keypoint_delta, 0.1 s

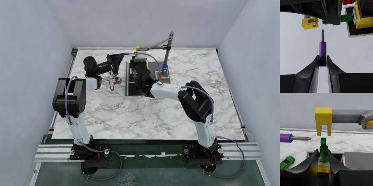R -10 633 591, -6 -5 100, 100 -1 6, 14. L -96 608 586, 93 -6 36, -1 98 19, 13. Camera 840, 0 87 49, 100 0 0

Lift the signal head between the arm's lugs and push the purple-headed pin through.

R501494502516500502488500499 L503486497498482503498507506
